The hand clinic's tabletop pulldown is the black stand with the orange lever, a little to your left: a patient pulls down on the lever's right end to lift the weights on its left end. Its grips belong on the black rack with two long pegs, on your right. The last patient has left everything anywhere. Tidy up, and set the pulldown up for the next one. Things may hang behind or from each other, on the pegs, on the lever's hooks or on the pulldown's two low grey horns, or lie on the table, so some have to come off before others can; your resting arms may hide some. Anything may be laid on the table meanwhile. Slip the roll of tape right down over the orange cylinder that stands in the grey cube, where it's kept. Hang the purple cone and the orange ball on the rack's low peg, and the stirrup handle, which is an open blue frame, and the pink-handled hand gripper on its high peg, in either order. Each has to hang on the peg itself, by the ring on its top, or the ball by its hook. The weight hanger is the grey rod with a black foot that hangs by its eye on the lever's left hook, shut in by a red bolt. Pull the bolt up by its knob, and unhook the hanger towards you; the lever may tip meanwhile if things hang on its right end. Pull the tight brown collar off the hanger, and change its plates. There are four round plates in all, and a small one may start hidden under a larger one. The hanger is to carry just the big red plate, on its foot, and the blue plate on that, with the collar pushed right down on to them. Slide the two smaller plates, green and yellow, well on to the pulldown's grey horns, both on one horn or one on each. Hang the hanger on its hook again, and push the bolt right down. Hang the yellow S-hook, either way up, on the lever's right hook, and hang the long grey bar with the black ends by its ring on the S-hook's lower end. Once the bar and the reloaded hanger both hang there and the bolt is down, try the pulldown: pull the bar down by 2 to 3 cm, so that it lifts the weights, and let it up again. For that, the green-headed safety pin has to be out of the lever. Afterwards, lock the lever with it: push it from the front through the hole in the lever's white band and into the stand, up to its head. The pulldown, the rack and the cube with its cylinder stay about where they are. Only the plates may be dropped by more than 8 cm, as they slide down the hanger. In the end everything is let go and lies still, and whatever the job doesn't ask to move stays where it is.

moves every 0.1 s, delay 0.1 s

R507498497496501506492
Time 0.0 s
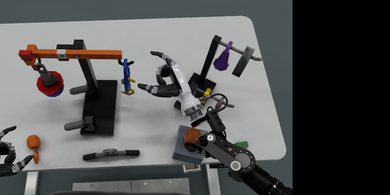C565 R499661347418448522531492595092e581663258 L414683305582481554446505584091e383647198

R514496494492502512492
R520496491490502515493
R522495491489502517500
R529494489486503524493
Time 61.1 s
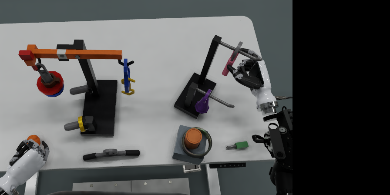C565 R562670362430441542553498585057e579668251 L409718310479569569594494534060e377647219

R494502503
R496504503
R497507502
R497508501
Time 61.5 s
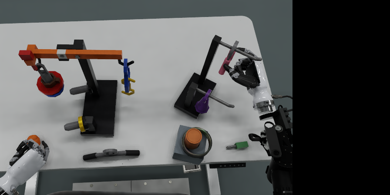C565 R560672363430441541553498585057e578669252 L409718310479569569594494534060e377647219

R497506501
R498502501500500500525e494503501
R499501500500500500525e495503500
R500500500500500501520
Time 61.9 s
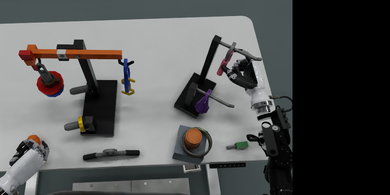C565 R559673363430442541553497585063e576669253 L409718310479569569594494534060e377647219

R499501500500499500506
hold
hold
hold
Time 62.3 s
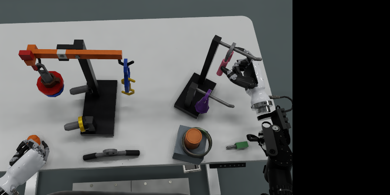C565 R559673363430441541552497585071e576669254 L409718310479569569594494534060e377647220

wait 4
L498506506
L496512512
L497511514
L499509512e513518501
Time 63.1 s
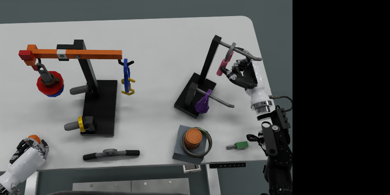C565 R559673363430441541552497585071e576669254 L408721312479569569594494534060e379650221

L500505507500501500460e510513496
L503506498498500499460
L502502498499500500467
L500502499500500500467
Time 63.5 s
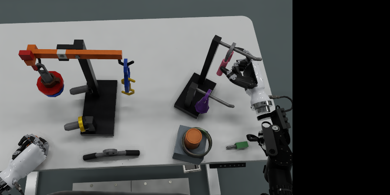C565 R559673363430441541552497585071e576669254 L408722315479569570594494534038e381653221

L500502499500500500467
L500491499
L500481499
L498477500
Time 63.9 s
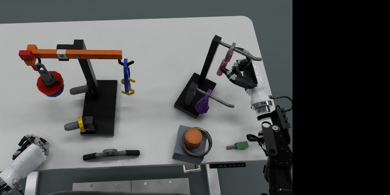C565 R559673363430441541552497585071e576669254 L409720315480569569594494534038e381653220

L498481499e498494486
L498490499e502500488
L502501495
L502503497
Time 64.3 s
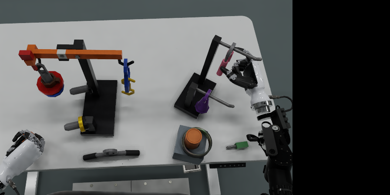C565 R559673363430441541552497585071e576669254 L408713315479569570594494534038e379650217

hold
hold
R510501495 L512490500502502497490
R519503489 L522481501504503494490
R515501475502501494494 L534468502507505490490
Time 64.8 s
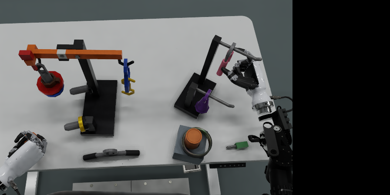C565 R562673361430441540551497586071e578669250 L412710315484568572594490531038e380650216

R504498463504501487494 L542460502508506488490e507507490
R485492451508499479500 L547455503509506486490e510511490
R471487445511498473500 L552458500509507485490
R458478451514493471500 L552455502510507485490
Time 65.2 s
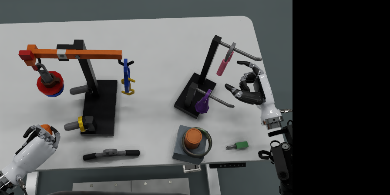C565 R559671346418456536549478585071e583668238 L428695316500561579593472522038e382653214

R452473460516490470500e513488475 L551453503510507485490
R446469473519488472494e510490495 L551452504510507485490
R444468481520486475494 L551451504511506485490e520523509
R440470484520484477500 L551451504511506485490e525525512
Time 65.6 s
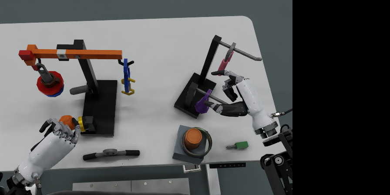C565 R538661332402489516519443580067e589664229 L449676316519548585587451508038e386658216

R438471485520483479500 L552451504511507485490
R436474484521482481500 L547456504510507486490
R436476483522480481500 L540460504509506488490
R435481480523478481500 L528471503506504491490
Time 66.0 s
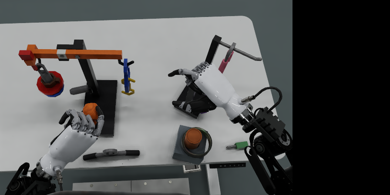C565 R509650326404524489474422557065e590660245 L470657317536530588575434491038e396667221

R435483478524477481500 L519481502504502494490
R441488478522478483500e486481553 L509491501502501497490
R447491480521479485500e484476551 L503496501
R462495486517485488500
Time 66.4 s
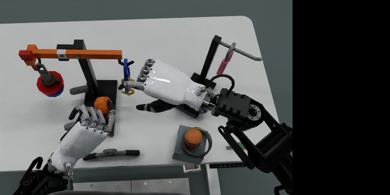C565 R485646318421555474440422518065e585655263 L475652317540525588571430488038e400670225

R474495490512489493500
R487498495505495497500
R495498498e501492505
Re503493502
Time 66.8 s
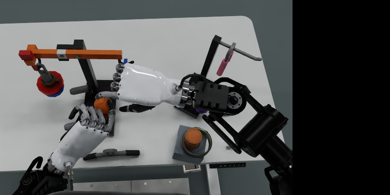C565 R479645316427562473434425505065e582651271 L475652317540525588571430488038e400670225

hold
hold
hold
R496503500500499500500
R494507501
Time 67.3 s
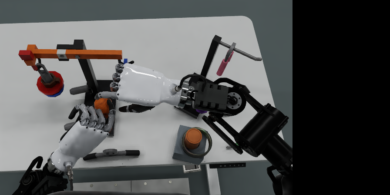C565 R478645316427563473434425505065e582649272 L475652317540525588571430488038e400670225

R493508501500498500500
R494507501e500490507
R496504500e504486506
R498505502
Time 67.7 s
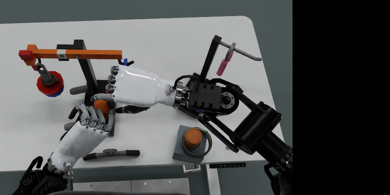C565 R476648316427562471434425504065e581649273 L475652317540525588571430488038e400670225

R496505502
R494505502
R495504501e499493505
R497502501499499500460e501492504
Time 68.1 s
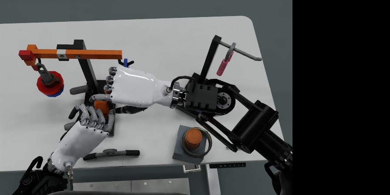C565 R474650316427562471434425504065e581647274 L475652317540525588571430488038e400670225

R500502501500500499460
R500500501500500500462
R500500500500500500464
R500500501500500500464
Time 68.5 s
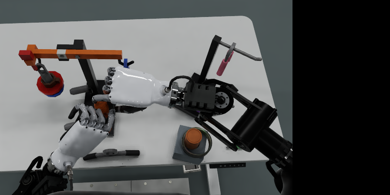C565 R474650317428563471434425504042e582645275 L475651317540524588570430488038e400670225

R500499500500500500464
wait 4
L500501499500500500529
L500501499500500500529
L500501500500500500523
L499500500500500500506
